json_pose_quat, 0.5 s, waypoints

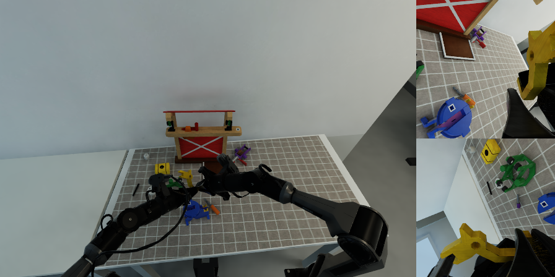R 268 49 229, 29 68 -68, -37 -57 -73, 8. L 249 85 234, 57 -69 -45, -29 -68 68, 27. Camera -101 43 889, 67 -4 -75, -6 -100 0
{"right": {"position": [0.268, 0.049, 0.229], "rotation": [0.397, -0.885, 0.235, -0.058], "gripper": 0.008}, "left": {"position": [0.249, 0.085, 0.234], "rotation": [0.402, 0.851, -0.010, 0.338], "gripper": 0.027}}

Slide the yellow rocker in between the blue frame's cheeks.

{"right": {"position": [0.268, 0.050, 0.227], "rotation": [0.395, -0.886, 0.235, -0.057], "gripper": 0.020}, "left": {"position": [0.248, 0.081, 0.237], "rotation": [0.406, 0.849, -0.013, 0.338], "gripper": 0.000}}
